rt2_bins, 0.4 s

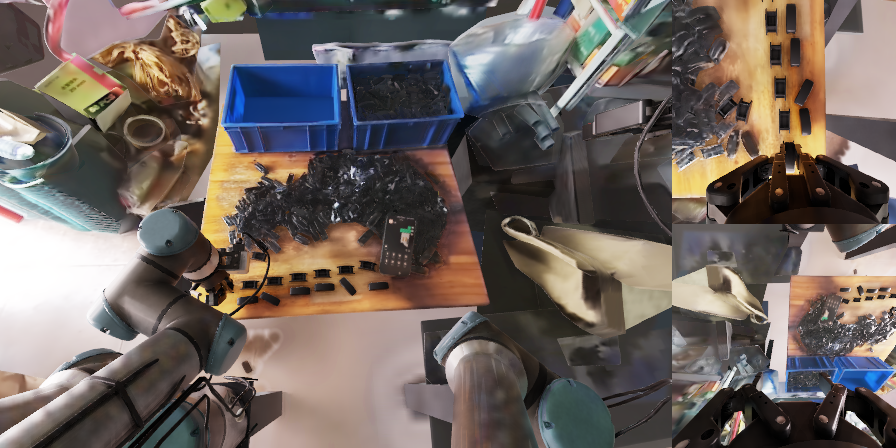R 378 -369 436, 49 1 -87, -1 100 0, 88. L 289 304 34, 0 0 -100, -100 1 0, 18. Camera 72 62 768, 46 -4 -89, -5 -100 2

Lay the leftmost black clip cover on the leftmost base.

0 128 128 128 128 128 128 0 129 127 129 128 128 128 168
